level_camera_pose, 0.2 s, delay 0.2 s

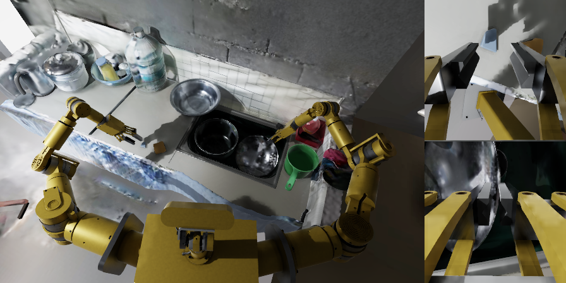R 339 1151 739, -35 92 16, 60 9 80, 8. L -399 1114 710, 46 88 9, 87 -47 16, 38. Camera 1330, 1 84 54, 100 -1 0
R585788435465592516560509580008 L400778428546588509587453516038

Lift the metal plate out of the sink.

R584783432464592516560509580000 L400778428546588508587453516040
